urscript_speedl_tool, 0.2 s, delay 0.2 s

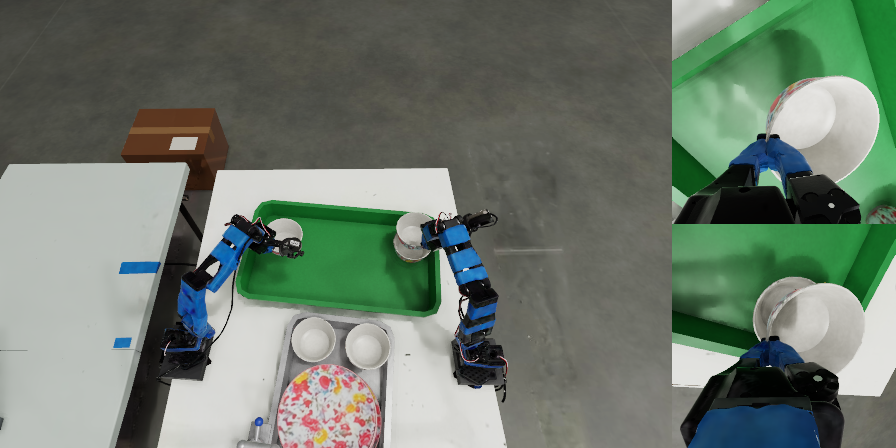R 213 799 450, -9 96 26, -28 -27 92, 2. L -171 820 450, 17 96 21, 56 -27 78, 3. Camera 934, -1 85 53, 100 1 0

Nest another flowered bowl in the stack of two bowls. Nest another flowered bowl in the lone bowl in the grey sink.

speedl(in_tool([0.000, 0.000, 0.000, 0.00, 0.00, 0.00]), a=5) # right
rq_move(255) # right
speedl(in_tool([0.001, 0.003, -0.011, -0.04, 0.00, 0.00]), a=5) # left
rq_move(255) # left
